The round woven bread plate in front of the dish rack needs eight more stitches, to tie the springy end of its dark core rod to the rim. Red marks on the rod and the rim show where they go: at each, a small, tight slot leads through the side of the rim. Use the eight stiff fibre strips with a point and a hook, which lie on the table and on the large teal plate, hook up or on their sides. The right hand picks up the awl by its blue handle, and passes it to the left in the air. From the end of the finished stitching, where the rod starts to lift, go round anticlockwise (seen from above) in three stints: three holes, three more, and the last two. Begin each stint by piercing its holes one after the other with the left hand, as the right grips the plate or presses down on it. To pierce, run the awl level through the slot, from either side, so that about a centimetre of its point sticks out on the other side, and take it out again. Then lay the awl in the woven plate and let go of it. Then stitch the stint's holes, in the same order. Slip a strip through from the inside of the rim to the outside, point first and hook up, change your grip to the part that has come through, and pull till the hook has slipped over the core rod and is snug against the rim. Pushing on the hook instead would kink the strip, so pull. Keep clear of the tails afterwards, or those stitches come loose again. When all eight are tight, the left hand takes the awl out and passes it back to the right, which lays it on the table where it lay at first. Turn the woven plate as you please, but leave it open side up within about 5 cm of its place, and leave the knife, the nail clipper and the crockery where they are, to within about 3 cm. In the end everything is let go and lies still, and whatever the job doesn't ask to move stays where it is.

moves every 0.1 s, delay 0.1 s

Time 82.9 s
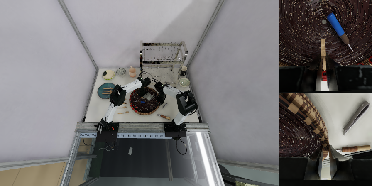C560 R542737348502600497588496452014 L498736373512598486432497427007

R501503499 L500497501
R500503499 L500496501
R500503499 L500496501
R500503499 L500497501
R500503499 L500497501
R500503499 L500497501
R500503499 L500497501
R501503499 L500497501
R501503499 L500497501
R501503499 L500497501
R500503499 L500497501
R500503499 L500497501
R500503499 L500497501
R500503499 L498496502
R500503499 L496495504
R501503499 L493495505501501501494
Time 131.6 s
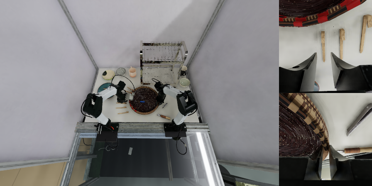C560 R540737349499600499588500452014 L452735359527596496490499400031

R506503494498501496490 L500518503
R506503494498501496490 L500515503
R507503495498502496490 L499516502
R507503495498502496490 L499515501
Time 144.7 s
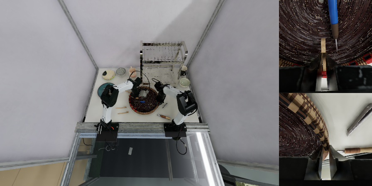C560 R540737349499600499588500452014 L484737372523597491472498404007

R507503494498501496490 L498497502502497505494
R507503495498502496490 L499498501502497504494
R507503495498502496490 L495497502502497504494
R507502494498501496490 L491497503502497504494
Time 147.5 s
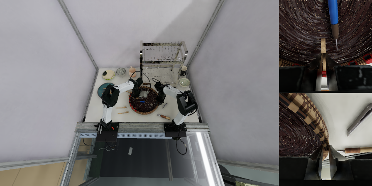C560 R540737349499600499588500452014 L484737372520598492471498404007

R507502494498501496490 L498500502501496504494
R507503494498501496490 L495500502501496504494
R507503494497501496490 L491499503502497504494
R507503494498501496490 L487499504502497505494
R507502494498501496490 L483499504502497505494
R506503494498501496490 L480499505502497505494
R507503494498501496490 L478498505502497506494
R507503494498501496490 L476498505502497506494
R507503495498502496490 L473498506502497506494
R507503494498501496490 L471498506502497507494
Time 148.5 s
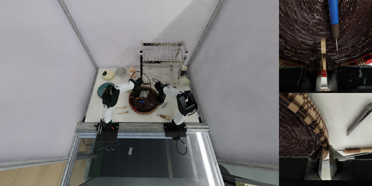C560 R540737349499600499588500452014 L484737372520598492471498404007

R507502494498501496490 L469498507502497507494
R507502494498501496490 L469498507502496508494
R507503494497501496490 L469498506502497509494
R507503494497501496490 L469498506502497509494
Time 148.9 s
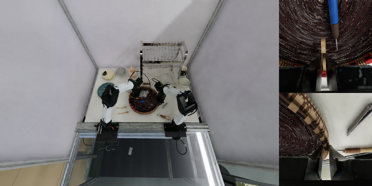C560 R540737349499600499588500452014 L484737372522597492471498404007

R507502494498501496490 L469498506502497510494
R506502494498501496490 L469498506502497510494
R506502494498501496490 L469498506502497510494
R507503494497501496490 L469499506503496510494
R507503494497501496490 L469498506503496510494
R507502494498501496490 L477499505503496510494
R507503494498501496490 L484498503502496510494
R507502494498501496490 L491498502502496510494
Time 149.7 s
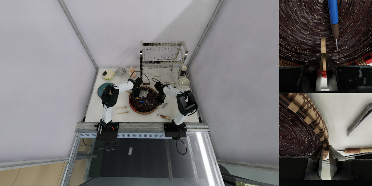C560 R540737349499600499588500452014 L484737372522597492471498404007

R507503494497501496490 L498498501502496510494
R507503494497501496490 L498499501502496510494
R507502494497501496490 L498500501502496508494
R506502494498501496490 L497501501502496506494
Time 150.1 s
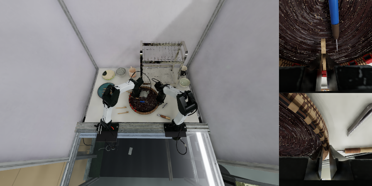C560 R540737349499600499588500452014 L484737372517598493472498404007

R506503494498501496490 L498501501501497504494
R506503494498501496490 L494501502501497504494
R507503494497501496490 L490500502501497505494
R507502494497501496490 L486500503501497505494
R507502494498501496490 L483500504501497505494
R507503494498501496490 L483500504501497505494
R506503494498501496490 L480500504501497506494
R507502494498501496490 L477499504501497506494
R507502494497501496490 L475499505501497506494
R507503494497501496490 L473499505501497506494
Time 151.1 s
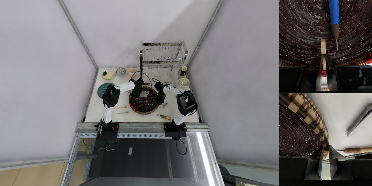C560 R540737349499600499588500452014 L484737372517598493472498404007

R507503494497501496490 L470499506502497507494
R506503494498501496490 L468499506502497508494
R506503494498501496490 L468499506502497509494
R506503494497501496490 L468499506502497509494
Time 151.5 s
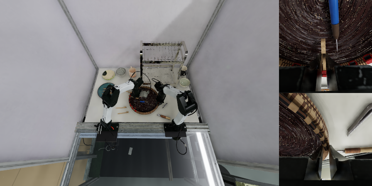C560 R540737349499600499588500452014 L484737372519598493472498404007

R507502494497501496490 L468499506502497510494
R507502494497501496490 L468499506502497510494
R507502494498501496490 L468499506502496510494
R506503495498501496490 L468499506502496510494
R506503495498501496490 L468499506502496510494
R507503494498501496490 L468499506502496510494
R507503494497501496490 L474498505501496506494
R507502494497501496490 L480497503500496502494
R507503494497501496490 L485496502499497498494
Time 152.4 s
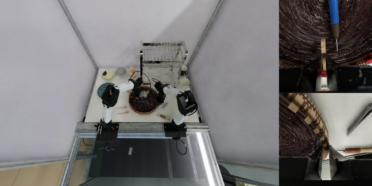C560 R540737349499600499588500452014 L484737372521597492472498404007

R507503494498501496490 L489495502499497496494
R506503494498501496490 L490496501500497497494
R506503494498501496490 L493495500500497497494
R507503494497501496490 L496495500500498496494
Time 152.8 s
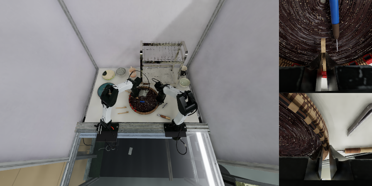C560 R540737349499600499588500452014 L484737372526596491473498404007

R507502494497501496490 L499494499499498495494
R507502494497501496490 L500494499499498495494
R506503494498501496490 L502494498499499495494
R506503494498501496490 L503494498499499496494
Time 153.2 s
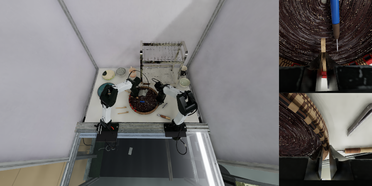C560 R540737349499600499588500452014 L484737372529595490474498403007

R506503494498501496490 L504494497499499496494
R507503494497501496490 L505493497499499495494
R507503494497501496490 L505493497499499495494
R507503494497501496490 L505493497499499496494
R507502494498501496490 L505493497499499496494
R507503494497501496490 L505494497499499496494
R507503494497501496490 L505494497499499496494
R507502494498501496490 L505493497499499496494
R506503494497501496490 L505494497500499496494
R506502494497501496490 L504494497500499496494
R507502494498501496490 L504494497500500497494
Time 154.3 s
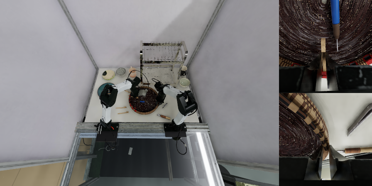C560 R540737349499600499588500452014 L484736372530595491475499403007

R506502494498501496490 L504494497
R506503494498501496490 L503495498
R507503494497501496490 L503495499
R507503494497502496490 L502496499
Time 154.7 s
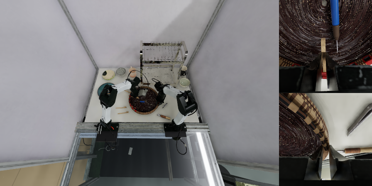C560 R540737349499600499588500452014 L485736372532594490475498403007

R507502494497502496490 L502496499
R506503494497501496490 L501496500
R506503494498501496490 L501496500
R506503494498501496490 L501497501
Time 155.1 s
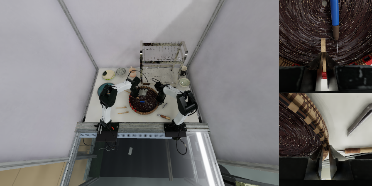C560 R540737349499600499588500453014 L485736372532594490475498403007

R506502494498502496490 L501497501
R507502494497502496490 L500497502
R507503494497502496490 L500497502
R507502494497502496490 L500497502
R506502494498502496490 L501498502
R506502495498502496490 L501498502
R505502496498502496490 L501499502
R506503496498502496490 L500499502
R506503496498502496490 L497499502
R506502496498502496490 L494500502501500502494
R506503496498502496490 L490500502
R506502496498502496490 L486501503501501503494
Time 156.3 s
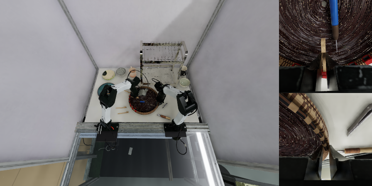C560 R540737349499600499588500453014 L485735371533594490475498403007

R506502496498502496490 L482502504501501503494
R506503496498502496490 L479503504501501503494
R506502496498502496490 L476505505501500504494
R506502496498502496490 L477507504501500505494
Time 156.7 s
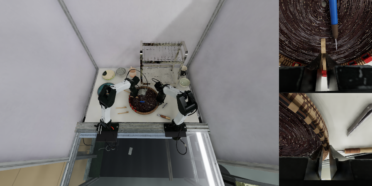C560 R540737349499600499588500453014 L484733372535593489475498403007

R506502496498502496490 L477508504501500506494
R506502496498502496490 L476509503501501506494
R506502496498502496490 L475509503501501505494
R506502496498502496490 L477509503501500505494
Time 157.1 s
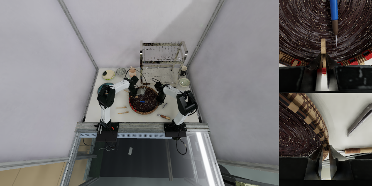C560 R540737349499600499588500453014 L481733373535593489475498403007

R506502496498502496490 L480509502501500505494
R506502496498502496490 L484509502501500506494
R506502496498502496490 L485509501501501505494
R506502496498502496490 L485509501501501505494
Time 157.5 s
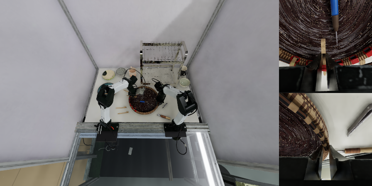C560 R540737349499600499588500453014 L480733373536593489475498403007

R506502496498502496490 L485509501501501505494
R506502496498502496490 L487509501501500505494
R506502496498502496490 L490509501501500505494
R506502496498502496490 L495508500500500504494
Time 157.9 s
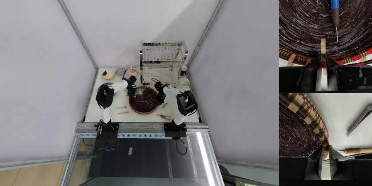C560 R540737349499600499588500452014 L477734374533594491475499403007

R506502496498502496490 L499506499
R506502496498502496490 L501505498
R506502496498502496490 L502505498
R506502496498502496490 L502505497
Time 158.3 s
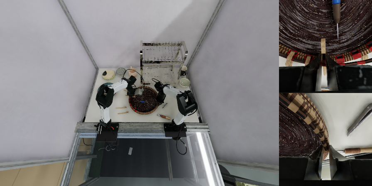C560 R540737349499600499588500452014 L476734374531595492475500403007

R506502496498502496490 L502505498
R506502496498502496490 L502504498
R506502496498502496490 L501504499
R506502496498502496490 L501504499
R506502496498502496490 L500504499
R506502496498502496490 L501504499
R506502496498502496490 L501503499
R506503496498502496490 L500502499
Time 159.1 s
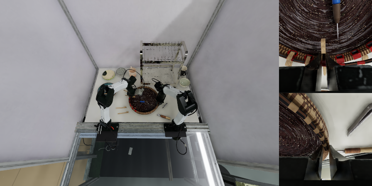C560 R540737349499600499588500452014 L476735374531595491475499403007

R506503496498502496490 L500502499
R507503496498502496490 L500502499
R507503496498502496490 L501502499
R506503496498502496490 L501502499
R506503496498501496490 L500500499
R506503496498501496490 L500498500
R506503496498502496490 L500499500499500499523
R506502496498502496490 L500498500499500499523
R506503496498502496490 L501498499499500499521
R506503496498502496490 L500495500
R506502496498502496490 L500493501
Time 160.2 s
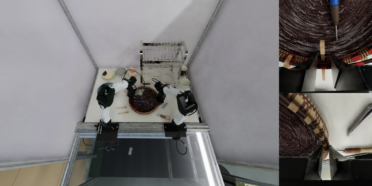C560 R540737349499600499588500452014 L476736373531594489474497403029

R507503496498502496490 L500493501
R506503496498502496490 L500493501
R506503496498502496490 L500482501
R506503496498501496490 L500470501
R507503496498502496490 L494464502502500503500
R507503496498502496490 L488461504503500506500
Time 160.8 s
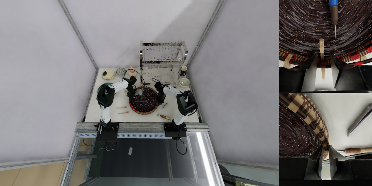C560 R540737349499600499588500452014 L476734373530595487474495403029

R506503496498502496490 L476468508506500512505
R506502496498501496490 L466475511508500517505
R506502496498501496490 L469481510508500514500
R506503496498502496490 L468488510508500515500
